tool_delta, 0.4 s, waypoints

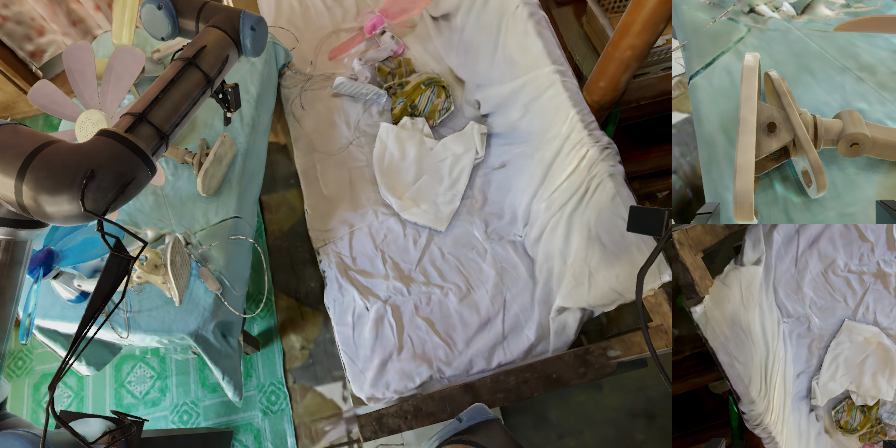R 346 507 204, 4 89 46, -99 -2 12, 88. L -355 915 653, -18 89 -43, -93 -1 37, 88. Camera 1030, -6 92 38, 100 6 0

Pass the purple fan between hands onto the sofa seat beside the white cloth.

L506495567500500501500
